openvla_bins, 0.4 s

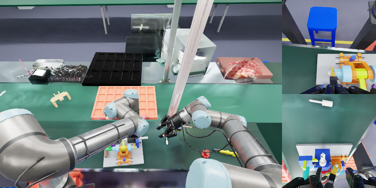R 112 227 896, -69 60 40, 16 67 -72, 50. L -38 280 910, 4 92 40, -100 7 -6, 0. Camera 974, 0 -68 -73

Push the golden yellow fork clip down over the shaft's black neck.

128 128 128 128 128 128 145 125 115 122 128 128 128 0
